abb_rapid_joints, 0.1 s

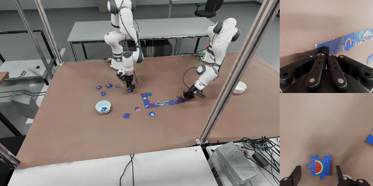R joints 39 12 -23 -154 23 165 55, 397 -441 27, 1 1 -100, -88 -48 -1, 66. L joints -20 56 -22 -87 -29 157 -6, 587 7 16, 1 -57 -82, 1 -82 57, 0. Camera 1492 -486 987, -73 9 -68, 12 99 0
T_ROB_R: MoveAbsJ [38.7,12.2,-22.6,-154.2,23.4,165.0,55.4], vmax, fine, tool0;
T_ROB_R: g_MoveTo 65.8;
T_ROB_L: MoveAbsJ [-20.2,55.8,-21.9,-87.0,-28.9,156.9,-5.8], vmax, fine, tool0;
T_ROB_L: g_MoveTo 0.1;

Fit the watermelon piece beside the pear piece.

T_ROB_R: MoveAbsJ [38.9,12.9,-22.8,-153.8,23.0,164.9,55.7], vmax, fine, tool0;
T_ROB_R: g_MoveTo 65.5;
T_ROB_L: MoveAbsJ [-20.5,56.6,-21.8,-86.4,-28.8,156.9,-5.9], vmax, fine, tool0;
T_ROB_L: g_MoveTo 0.0;
